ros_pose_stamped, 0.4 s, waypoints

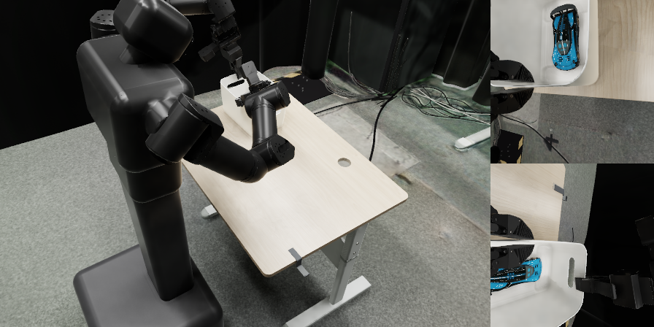R 433 235 144, -1 80 -60, 99 7 8, 7. L 529 401 135, 25 -7 -96, -1 100 -7, 8. Camera -238 -900 1099, 37 61 -70, 85 -52 0
right_pose: {position: {x: 0.4331, y: 0.2348, z: 0.1440}, orientation: {x: -0.597, y: -0.665, z: -0.330, w: 0.304}}
right_gripper: {position: 0.0070}
left_pose: {position: {x: 0.5290, y: 0.4014, z: 0.1347}, orientation: {x: -0.009, y: 0.991, z: -0.036, w: 0.128}}
left_gripper: {position: 0.0075}

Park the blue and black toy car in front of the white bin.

right_pose: {position: {x: 0.4326, y: 0.2328, z: 0.1381}, orientation: {x: -0.601, y: -0.666, z: -0.321, w: 0.305}}
right_gripper: {position: 0.0342}
left_pose: {position: {x: 0.5304, y: 0.4018, z: 0.1318}, orientation: {x: -0.011, y: 0.991, z: -0.036, w: 0.129}}
left_gripper: {position: 0.0343}
